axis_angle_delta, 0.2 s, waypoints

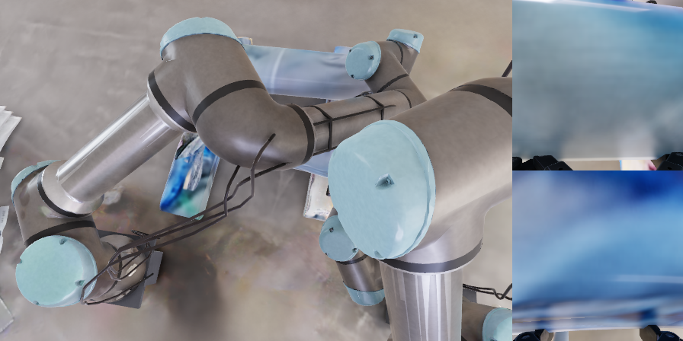R 311 -206 130, 59 -33 -74, -22 -94 25, 88. L 408 -211 128, -63 3 -78, 21 97 -13, 88. Camera 80 34 937, 27 6 -96, 15 -99 -2

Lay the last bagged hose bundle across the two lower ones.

right position: 0.2 0.1 0.3; rotation: 0.71 -0.71 -0.02 1.8
left position: -0.6 0.0 0.2; rotation: 0.90 0.33 0.30 1.0; gripper: 8.8
